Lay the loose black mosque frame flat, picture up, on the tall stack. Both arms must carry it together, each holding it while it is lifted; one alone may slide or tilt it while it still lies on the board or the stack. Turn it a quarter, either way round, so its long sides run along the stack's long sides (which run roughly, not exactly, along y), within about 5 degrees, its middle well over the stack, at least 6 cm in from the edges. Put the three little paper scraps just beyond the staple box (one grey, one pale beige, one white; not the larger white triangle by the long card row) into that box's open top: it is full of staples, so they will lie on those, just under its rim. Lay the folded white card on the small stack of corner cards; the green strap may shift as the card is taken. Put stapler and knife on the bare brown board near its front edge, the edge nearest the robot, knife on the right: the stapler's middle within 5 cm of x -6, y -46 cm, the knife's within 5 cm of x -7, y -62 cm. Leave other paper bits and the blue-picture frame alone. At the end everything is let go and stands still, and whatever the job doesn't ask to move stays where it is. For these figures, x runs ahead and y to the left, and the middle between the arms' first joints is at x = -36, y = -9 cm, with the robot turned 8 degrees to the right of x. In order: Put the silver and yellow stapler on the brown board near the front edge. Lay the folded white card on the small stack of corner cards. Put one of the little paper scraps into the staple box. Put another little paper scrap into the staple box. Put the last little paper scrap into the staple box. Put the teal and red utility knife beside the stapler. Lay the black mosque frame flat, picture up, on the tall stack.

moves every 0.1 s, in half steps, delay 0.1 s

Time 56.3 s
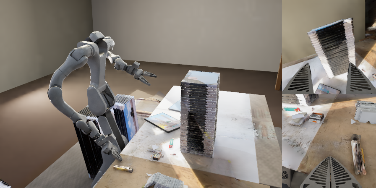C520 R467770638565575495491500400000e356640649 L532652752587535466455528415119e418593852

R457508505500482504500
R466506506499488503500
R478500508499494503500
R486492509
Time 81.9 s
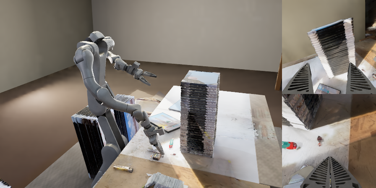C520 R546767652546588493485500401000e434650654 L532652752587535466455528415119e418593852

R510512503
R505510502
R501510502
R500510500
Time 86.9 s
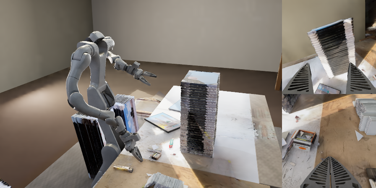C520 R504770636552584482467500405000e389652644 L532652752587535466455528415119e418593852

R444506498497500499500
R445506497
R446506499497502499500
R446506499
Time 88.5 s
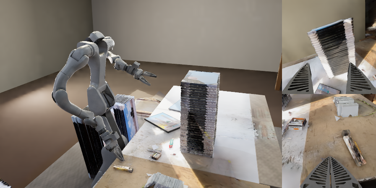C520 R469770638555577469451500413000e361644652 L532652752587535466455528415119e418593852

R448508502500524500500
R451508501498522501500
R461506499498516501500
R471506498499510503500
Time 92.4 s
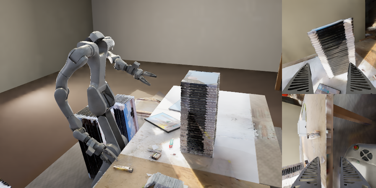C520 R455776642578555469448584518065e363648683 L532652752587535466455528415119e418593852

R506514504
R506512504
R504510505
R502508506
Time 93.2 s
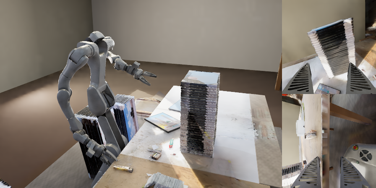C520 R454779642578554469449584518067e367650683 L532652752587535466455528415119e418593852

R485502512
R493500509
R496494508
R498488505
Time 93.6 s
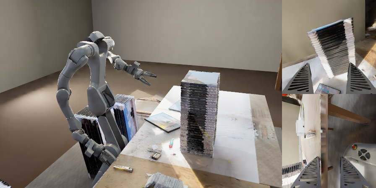C520 R452779644578554470449584518067e365650684 L532652752587535466455528415119e418593852

R497480499498502494469
R498474494495502487469
R499476492494500485486
R507476491496500484500
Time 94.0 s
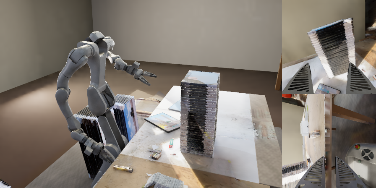C520 R452774644581549469454587516033e364649684 L532652752587535466455528415119e418593852

R509486495498500490500
R506496498
R504498499
R504498500
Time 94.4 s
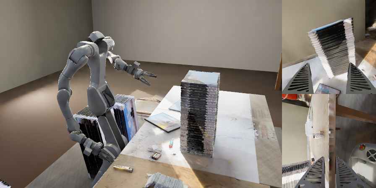C520 R452772643584544468459590515034e367650684 L532652752587535466455528415119e418593852

R504500500
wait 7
R503502501
R504502500
R506502498
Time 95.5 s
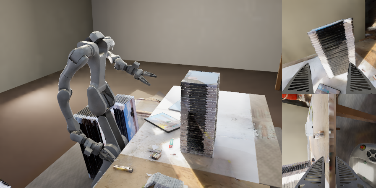C520 R453772643584544468459590515034e368651684 L532652752587535466455528415119e418593852

R504502499
R502502499500500500466
R500502500501500502466
R500500500500500500485
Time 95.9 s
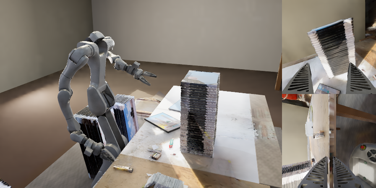C520 R454772643584543468459590515009e368651684 L532652752587535466455528415119e418593852

R496502500
R494504500
hold
R496490501
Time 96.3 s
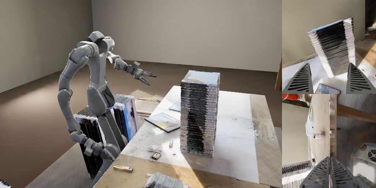C520 R454772643584543468460590515003e367651684 L532652752587535466455528415119e418593852

R494478502
R499450503499498503497
R504430500498498505497
R540442504498490511497
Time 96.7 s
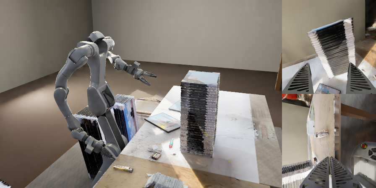C520 R456766644584545469458589516003e360647683 L532652752587535466455528415119e418593852

R571468508500482517497
R606474503498478518498
R622478501499476520498
R638474504499474522498
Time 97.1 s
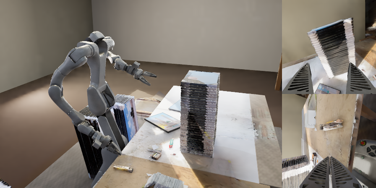C520 R470762646579558479444582512003e354643678 L532652752587535466455528415119e418593852

R644472508499472520498
R646470508501472519498
R647472505501474519498
R651470504501474519498e623546452
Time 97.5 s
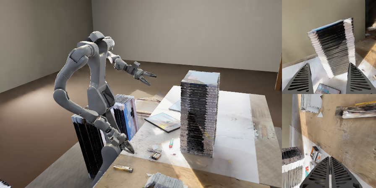C520 R494760649569572495428569501002e366649666 L532652752587535466455528415119e418593852

R653470503501474519498
R642472503502478516498
R632472500500480513498
R604492498498486507498
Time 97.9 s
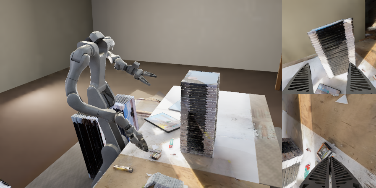C520 R519758652556582507418557489002e390656658 L532652752587535466455528415119e418593852

R582510497499492503498
R547520500
R529516498
R512510498
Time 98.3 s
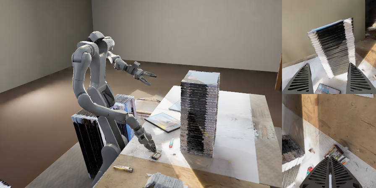C520 R531761652553584510417554485002e407657656 L532652752587535466455528415119e418593852

R507502497
R507498497
R506496498
R506496498
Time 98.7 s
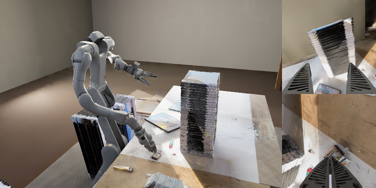C520 R532762652553584510417554485002e409657657 L532652752587535466455528415119e418593852

R504498499
R504498499
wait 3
R499500496 L502512495
R495500493 L507522489500500504500
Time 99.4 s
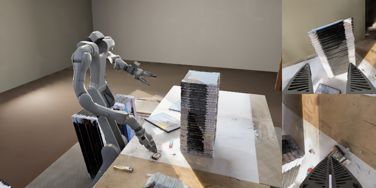C520 R532762652554584510418554484002e409657657 L532653752587536466455528415119e419594852

R495496493500500500520 L515546477501500508489
R497492497500502500520 L522568466500500513489
R493492498501502502515 L533582456500502513485e569592479
R492490495 L539588449500502513490e574598468
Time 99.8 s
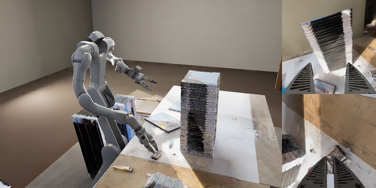C520 R532761652554584510418555483019e408657656 L533666747583543465453523415104e427604850

R491482493 L543592450501500515484
R487476494 L548590450501500515490
R485474495 L549590450500500513485
R485472495 L549592450499498513490
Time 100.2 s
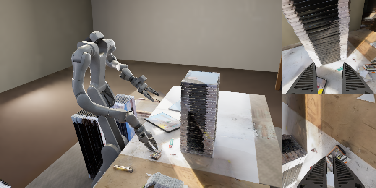C520 R531756651553584509418554483020e405657655 L538688736576554465449517416083e440623842

R481448494 L547594448499498515484
R474424493 L544594447500500517490
R466442500493482498505 L544596445500500517486
R460468506482464498505 L544596445497500516491
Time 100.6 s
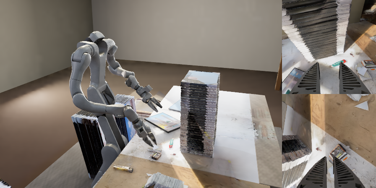C520 R528744651554584510418555481021e400656652 L545710726569564465447511416061e451637830

R462494506478456499507 L547596442497500514489
R467510510476452498506 L551596443499498513494
R474514503476452498507 L559590442500498511494
R475510501476452498505 L563586440499500509500
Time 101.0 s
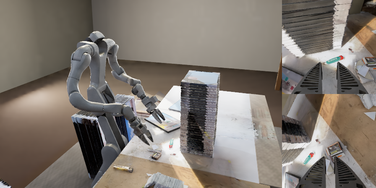C520 R521743654551585514430550449028e395652643 L552732715560572465446504416047e461645816

R477510500475454496506 L566584441498500507500
R479510501475454496505 L568584443498498505500
R480508503478452498507 L563574447497498503500
R482504503478452498505 L556562449497500503500
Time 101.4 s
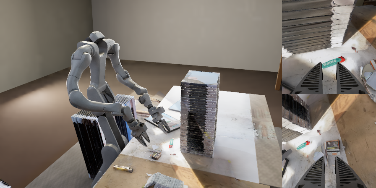C520 R516746655548586516454540421035e396649635 L562752705556575465446501416045e472649800

R484504502475454496506 L542540463
R484506504477454496505 L529520474498500501500
R483506506477452496507 L514508486
R482504503475454496505 L505500492
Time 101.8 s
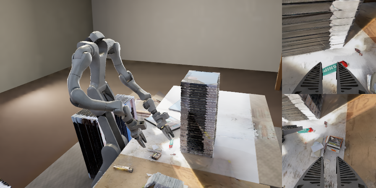C520 R511749657543588518486526404042e399645629 L569760699555576464446499416045e479648788

R483504506477454496507 L502498495
R483504506477454496505 L500498496
R484504504478456498507 L501498497
R487504505480458497505
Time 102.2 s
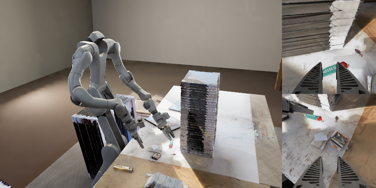C520 R506752659539591516520509402049e401642625 L569760699555576464446499416045e480648787

R494500502486470497500
R498498501492482496500
R500498500495492498500
hold
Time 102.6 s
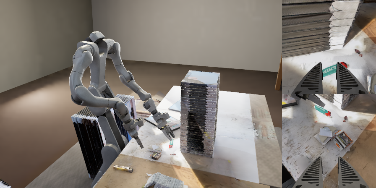C520 R504752660537591515538500408052e402640623 L569760698555576464446499416045e480648787

R503496501
R503498501
hold
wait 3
L501502497500500500460
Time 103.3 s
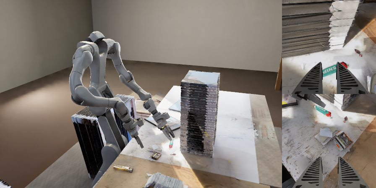C520 R504752660538591515539499408052e402640623 L570760698555576464446499416045e480648787

L503506497500500500460
L505516496500500500476
L505522496
L503520497
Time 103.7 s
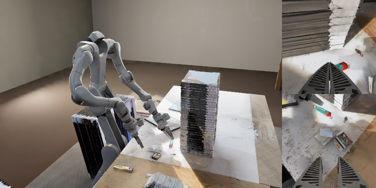C520 R504752660538591515539499408052e402640623 L570762698555576464446499416000e481648785

L503516497
L501514497
L502512499
L500512500
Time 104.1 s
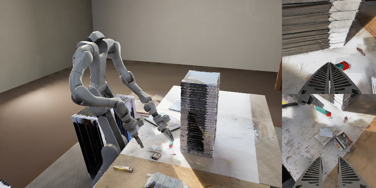C520 R504752660538591515539499408052e402640623 L571765697555576464446499416000e482648782

L498510501
L496510501
L494510502
L494508502
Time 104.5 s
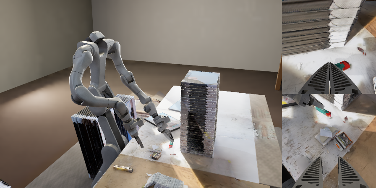C520 R504752660538591515539499408052e402640623 L571767697555575464446499416000e482648781

L494508502
L493508503
L493506503
L493506503
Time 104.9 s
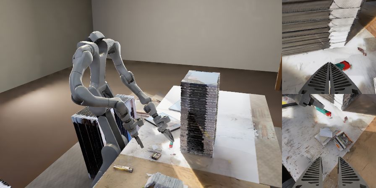C520 R504752660538591515539499408052e402640623 L571767697556575464446499416000e482648781

L493506503
L494506502
L494504502
L494504502
L497504503
L497504503
L497504503
L497504503
L497504503
L497504503
L497504503
L497504503
L492508507
L486512509
L480512514
L475514518
L470514524
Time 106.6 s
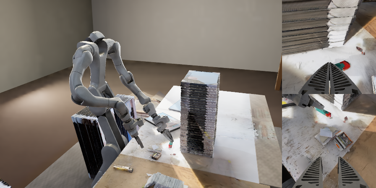C520 R504752660538591515539499408052e402640623 L569767697556574463446499416000e481648782

L469512526
L473510525
L481506522
L489496517503498503540
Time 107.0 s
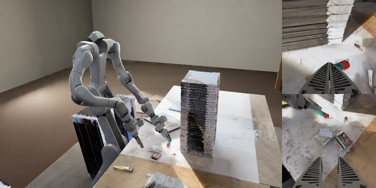C520 R504752660538591515539499408052e402640623 L565767699556574463445499416000e478650786

L496486512503498503540
L516486496501488504540
L539488485501476502522
L546490474500474500512
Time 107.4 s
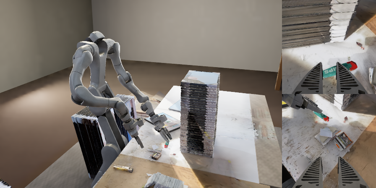C520 R504752660538591515539499408052e402640623 L565766702555577468450500413047e477650786

L545494471498478501504
L531502480497488499500
L500500500500500500500
L500500500500500500500
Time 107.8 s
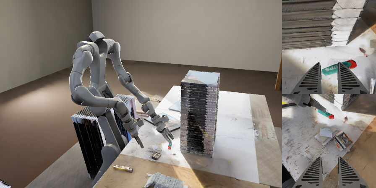C520 R504752660538591515539499408052e402640623 L568766699557577472457500410054e478650780

L502494499
L508488499
L511482496
L512486498
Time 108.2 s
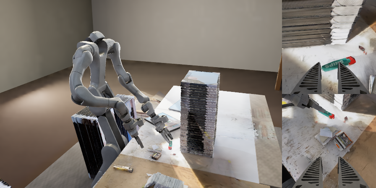C520 R504752660538591515539499408052e402640623 L567765699556578472456500410054e478650781

L510494505
L510494503
L510494503
L510494503
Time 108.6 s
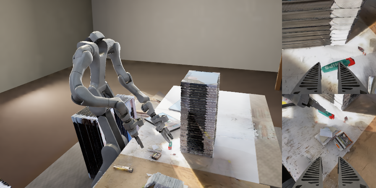C520 R504752660538591515539499408052e402640623 L567765699556578472456500410054e478650781

L507494502
L506494500
L504496499
hold
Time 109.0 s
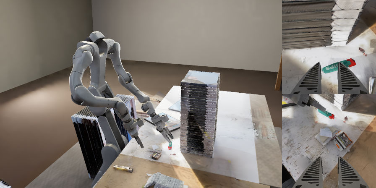C520 R504752660538591515539499408052e402640623 L568764699557578473456500410054e478650781

hold
L500492496500502500496
L500484494500504500500
L496488478499514498474
L494496462497524497476
L497498463497522497479
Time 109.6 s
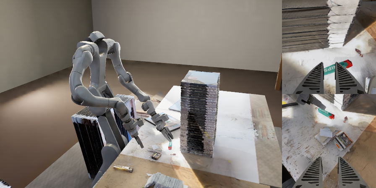C520 R504752660538591515539499408052e402640623 L567762695555577468451499413030e478650782

L504496477499516498490
L501498487501510497495
L504500499
hold
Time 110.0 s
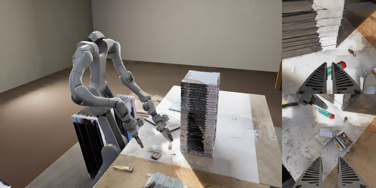C520 R504752660538591515539499408052e402640623 L567762691553576462443499418014e481648782

hold
hold
hold
hold
hold
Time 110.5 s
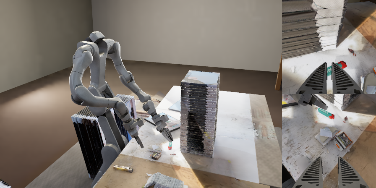C520 R504752660538591515539499408052e402640623 L567762691553576462442500418014e481648782

L501504497500500500486
L503510497501500502486
L502514495
L504514494
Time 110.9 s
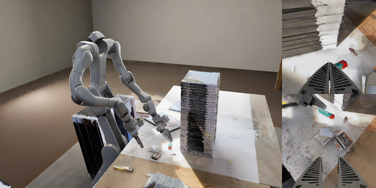C520 R504752660538591515539499408052e402640623 L567764691553576462442500418000e482648781

L502512495
L500510496
L499510496
L499508496
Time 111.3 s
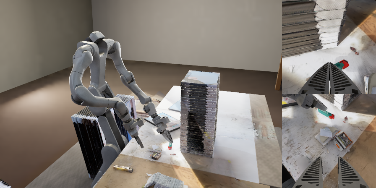C520 R504752660538591515539499408052e402640623 L568766691553576462442500418000e483647778

L497506497
L493508498
L491508499
L491506499
